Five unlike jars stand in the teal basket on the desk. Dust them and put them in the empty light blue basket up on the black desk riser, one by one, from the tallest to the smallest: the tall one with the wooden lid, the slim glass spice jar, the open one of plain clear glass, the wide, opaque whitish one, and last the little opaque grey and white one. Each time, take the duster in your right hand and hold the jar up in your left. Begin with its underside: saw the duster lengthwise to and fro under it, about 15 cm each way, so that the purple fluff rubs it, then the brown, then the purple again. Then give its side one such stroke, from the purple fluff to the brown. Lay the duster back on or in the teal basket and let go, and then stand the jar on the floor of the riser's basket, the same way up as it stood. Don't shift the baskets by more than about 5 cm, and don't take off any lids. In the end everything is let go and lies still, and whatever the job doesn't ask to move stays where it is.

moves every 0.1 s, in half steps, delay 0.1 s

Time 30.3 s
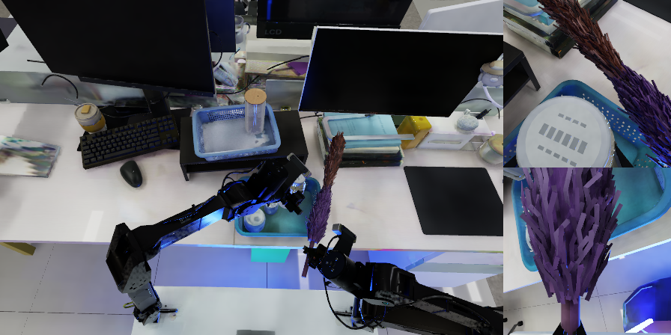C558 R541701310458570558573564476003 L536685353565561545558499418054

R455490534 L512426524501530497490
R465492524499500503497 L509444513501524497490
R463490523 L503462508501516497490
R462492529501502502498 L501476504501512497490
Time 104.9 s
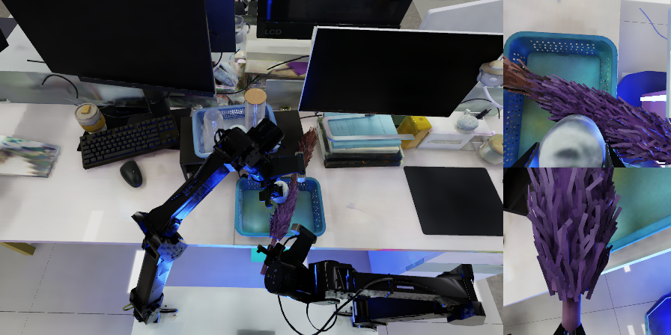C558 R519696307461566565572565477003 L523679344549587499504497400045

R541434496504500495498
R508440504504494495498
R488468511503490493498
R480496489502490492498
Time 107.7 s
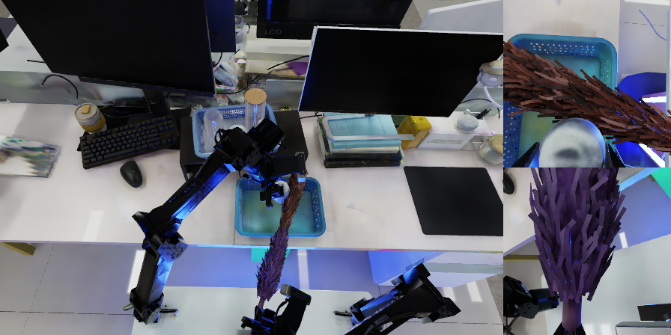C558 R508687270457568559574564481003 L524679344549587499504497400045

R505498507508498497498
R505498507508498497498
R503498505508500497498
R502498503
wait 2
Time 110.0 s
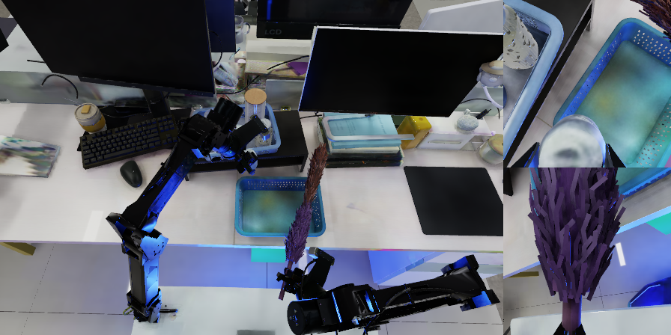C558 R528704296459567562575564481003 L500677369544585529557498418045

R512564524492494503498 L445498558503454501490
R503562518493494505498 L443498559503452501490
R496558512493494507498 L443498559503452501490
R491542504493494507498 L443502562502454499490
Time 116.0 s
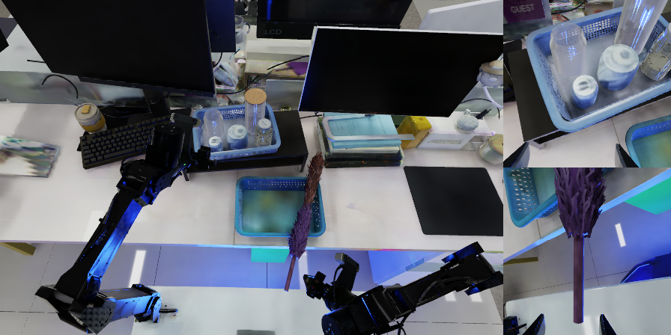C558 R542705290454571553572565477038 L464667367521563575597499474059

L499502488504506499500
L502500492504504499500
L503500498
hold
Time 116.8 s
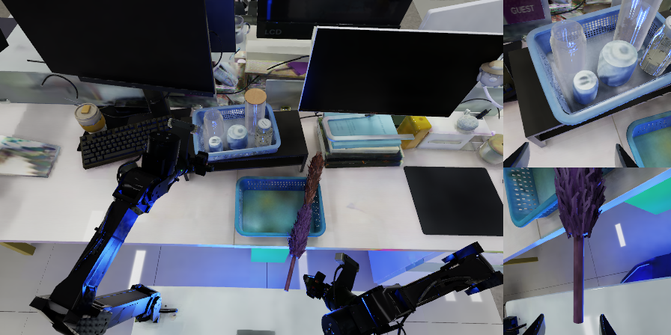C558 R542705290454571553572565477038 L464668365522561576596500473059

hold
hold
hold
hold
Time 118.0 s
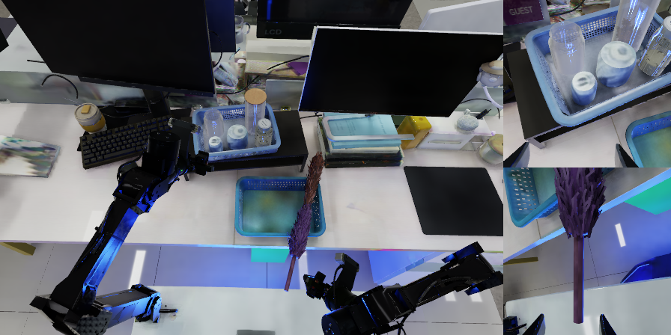C558 R542705290454571553572565477038 L464668365522561576596500472059

hold
hold
hold
hold
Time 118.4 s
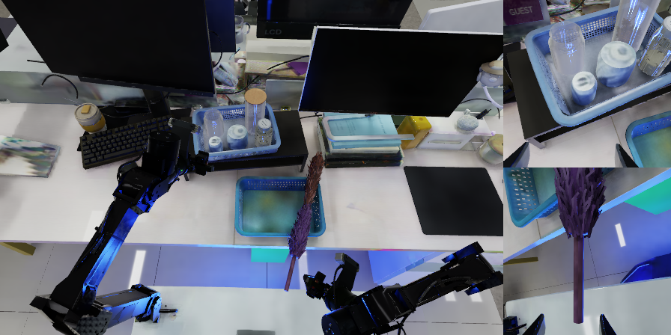C558 R542705290454571553572565477038 L464668365522561576596500472059

done
